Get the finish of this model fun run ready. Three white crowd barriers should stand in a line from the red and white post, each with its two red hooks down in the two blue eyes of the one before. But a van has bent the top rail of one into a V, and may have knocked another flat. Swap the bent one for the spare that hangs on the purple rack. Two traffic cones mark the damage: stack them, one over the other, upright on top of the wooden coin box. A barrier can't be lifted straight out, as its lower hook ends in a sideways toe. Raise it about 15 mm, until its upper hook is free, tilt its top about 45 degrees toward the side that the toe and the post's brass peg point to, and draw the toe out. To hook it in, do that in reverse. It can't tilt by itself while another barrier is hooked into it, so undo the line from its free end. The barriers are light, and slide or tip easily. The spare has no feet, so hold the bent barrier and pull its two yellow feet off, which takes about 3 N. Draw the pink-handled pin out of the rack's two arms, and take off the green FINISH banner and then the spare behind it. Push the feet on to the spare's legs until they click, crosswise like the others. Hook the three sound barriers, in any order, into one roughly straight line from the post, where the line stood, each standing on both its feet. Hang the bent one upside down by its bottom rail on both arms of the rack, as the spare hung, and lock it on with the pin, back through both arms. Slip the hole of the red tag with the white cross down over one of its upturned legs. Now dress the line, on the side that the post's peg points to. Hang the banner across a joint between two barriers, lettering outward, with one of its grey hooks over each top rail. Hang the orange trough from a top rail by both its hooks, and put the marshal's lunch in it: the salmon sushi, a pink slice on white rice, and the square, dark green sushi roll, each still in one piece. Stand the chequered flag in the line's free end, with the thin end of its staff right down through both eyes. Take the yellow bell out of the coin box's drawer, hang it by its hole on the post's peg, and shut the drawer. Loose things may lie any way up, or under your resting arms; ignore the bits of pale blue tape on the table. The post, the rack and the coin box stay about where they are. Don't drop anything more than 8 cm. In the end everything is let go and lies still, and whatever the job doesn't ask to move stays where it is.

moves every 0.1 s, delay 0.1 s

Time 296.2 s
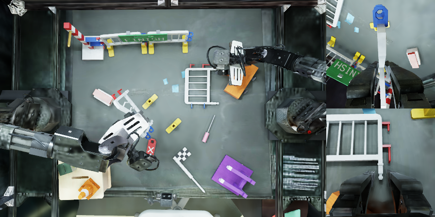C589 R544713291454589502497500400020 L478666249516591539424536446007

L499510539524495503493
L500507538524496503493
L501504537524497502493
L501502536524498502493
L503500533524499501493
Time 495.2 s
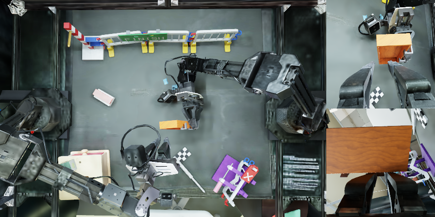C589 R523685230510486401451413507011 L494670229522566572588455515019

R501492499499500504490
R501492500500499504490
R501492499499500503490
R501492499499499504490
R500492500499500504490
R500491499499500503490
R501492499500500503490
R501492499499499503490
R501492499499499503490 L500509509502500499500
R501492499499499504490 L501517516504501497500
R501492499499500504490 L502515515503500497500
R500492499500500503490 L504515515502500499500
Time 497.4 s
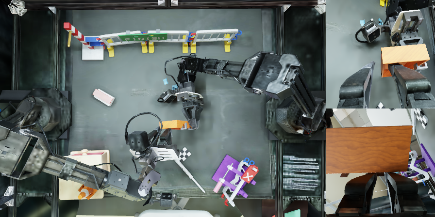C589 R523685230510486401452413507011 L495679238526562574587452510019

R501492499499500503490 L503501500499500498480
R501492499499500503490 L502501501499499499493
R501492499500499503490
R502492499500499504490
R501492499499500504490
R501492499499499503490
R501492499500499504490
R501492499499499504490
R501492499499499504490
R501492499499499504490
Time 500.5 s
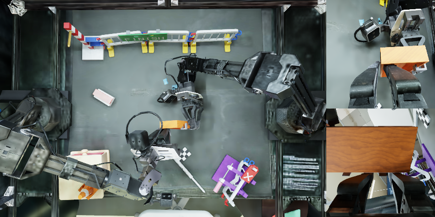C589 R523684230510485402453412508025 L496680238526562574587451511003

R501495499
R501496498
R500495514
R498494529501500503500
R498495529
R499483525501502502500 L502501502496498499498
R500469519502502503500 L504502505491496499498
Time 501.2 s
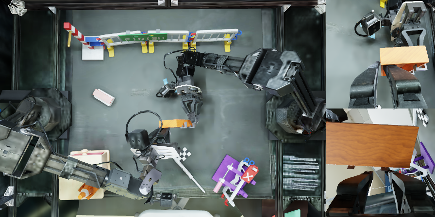C589 R523683236511486402455411507026 L496680239525562574586451512002

R501459516503502505500 L505502510489493498498
R501466511503501505500 L504499513492494499498
R503466512504503506500 L504500512491494499498
R505463513505505508500 L504501511489493498498
R507457515506506509500 L505503513488492498498
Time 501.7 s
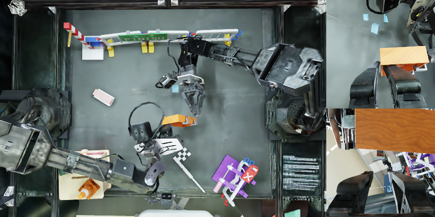C589 R523670242509490401460409505026 L498682240521572567585453524002

R507469512504504506500 L504500511491494498498
R509470511504504506500 L505499511491494498498
R511467511505505507500 L506499510489494498498
R513460513506507509500 L507499512487492497498
R511470510504505506500 L505498511491494497498
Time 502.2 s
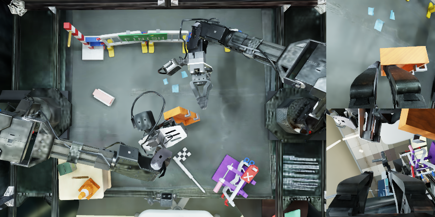C589 R525656247502499400471404501026 L500684244516581556581456540002

R514471508505506506500 L505497511491494497498
R517469506506506506500 L507497510489493496498
R520464508507508507500 L509495512487492495498
R514476506504506505500 L506496510491494497498
R515476504505506506500 L507495510492495496498
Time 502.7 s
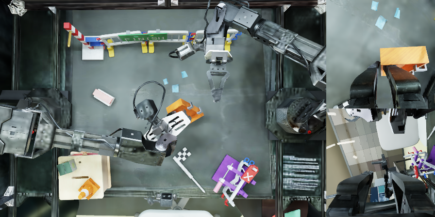C589 R531643251493507401481402494026 L503685247515588545574460554002

R519472503506506506500 L508493510490494495498
R522465503508508508500 L510493512488493494498
R516476503505506506500 L507493512492494496498
R517478500506506506500 L508494512491494495498
R520475498508507506500 L510497511490493495498
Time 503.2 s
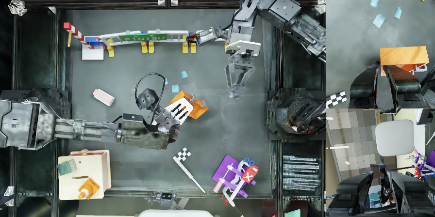C589 R537631253483515403491401486026 L506684251516593534567464565002

R522471497509508508500 L512498514489492494498
R526473495510509508500 L514498519487491493498
R528476491511510509500 L515499520486490492498
R522483492509508507500 L512498517489492493498
R517504493507507505500 L514499518488491492498
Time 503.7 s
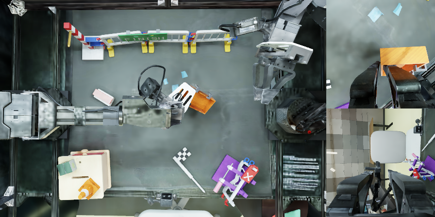C589 R548619251469527409501404471026 L512683256522596520556471578002

R515522493506506504500 L517499520486489490498
R509520497504504502500 L518498527485487489498
R503511500 L519497532484486488498
R499505503 L519495534485485487498
R497503504 L518493536486485486498
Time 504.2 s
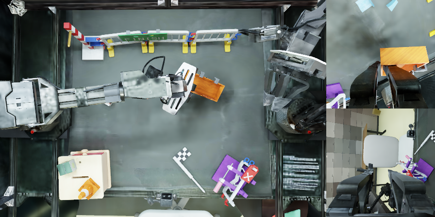C589 R553623248463532413504407464026 L519683265534594505538481591002

R497503504 L517490537487485486498
R497503504 L516490539487484486498
R497503504 L510492527491489491498
R497503504 L508492526493490491498
R497503504 L508491527493489491498
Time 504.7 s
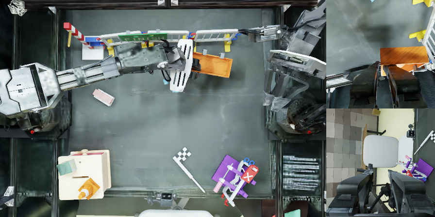C589 R553623248463532413504407464026 L525680279549587499516492598002

R498502503 L508491527492489491498
R498502503 L505493529493490492498
R498502503 L504493524495491493498
R498502503 L504494519496493494498
R498502502 L503495514496494496498
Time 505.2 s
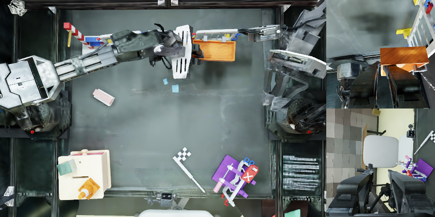C589 R552623249463532413504407464026 L528677289558581500504498600002

R498502502 L502495513496495496498
R499502503 L502495513497495496498
R499501502 L502496513497495496498
R499501502 L501497510497496497498
R499501502 L500497507498497498498
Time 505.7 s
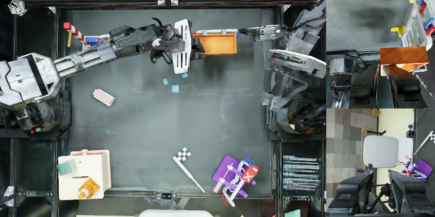C589 R552623249462532413504407464026 L529676293562579500499501600002

R499501502 L500497505498498499498
R498502503 L500496503
R499501502 L499497500
L499496501
L499496501
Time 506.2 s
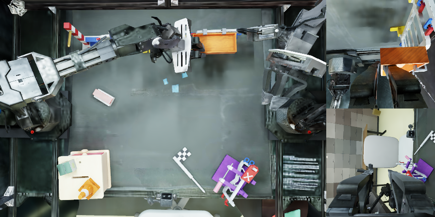C589 R552623249462532413504407464026 L529676293562579500498501600002

L499496500
L499496501
L499496501
L499497501
L499496501
L499496501
L499501504
L499505506
L499507507497498500498
L498509508497498501498
L499506510497498500498
L502502511
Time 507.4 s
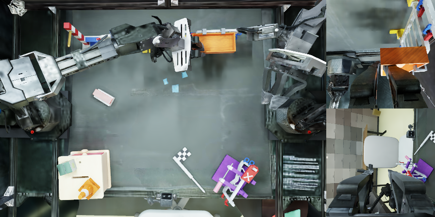C589 R552624249462532413504407464026 L529678294561579499498503600002

L504498511499499497498
L502497508
L502497505
L500497503
L499496500
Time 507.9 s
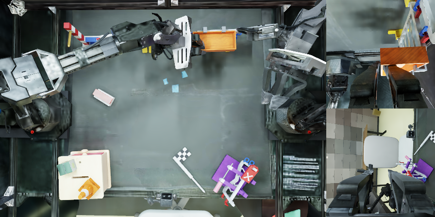C589 R552624249462532413504407464026 L530679296562578499498503600002

L499496500
L498496500
L498496500
L499496499
L498497500
L498497500
L498497500
L498496500
L497499501
L496500502498499500498
L497505502
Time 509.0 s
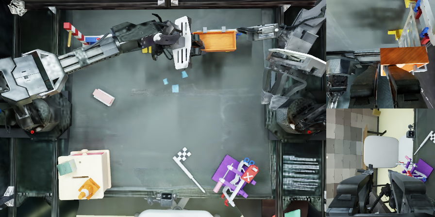C589 R552624249462532413504407464026 L530680296562578499498503600002

L497510503498499501498
L497510504
L497512503
L497512502
L497513502
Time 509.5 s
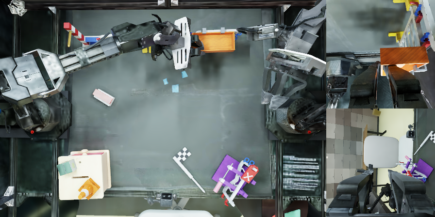C589 R552624249462532413504407464026 L530681296562578498498504600002

L498513502
L498510502
L498508502
L499503501499499500498
L500499500
